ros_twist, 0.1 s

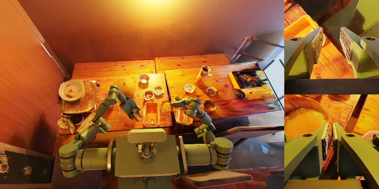R 445 -244 192, 39 26 -88, 44 -90 -8, 6. L 307 38 249, -24 -41 -88, -79 61 -7, 28. Camera -119 22 1366, 49 -1 -87, -4 -100 -1

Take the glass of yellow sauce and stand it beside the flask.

right_twist: {linear: {x: 0.082, y: -0.237, z: -0.005}, angular: {x: 0.02, y: 0.00, z: -0.52}}
right_gripper: {position: 0.000}
left_twist: {linear: {x: 0.000, y: 0.000, z: 0.000}, angular: {x: 0.00, y: 0.00, z: 0.00}}
left_gripper: {position: 0.029}
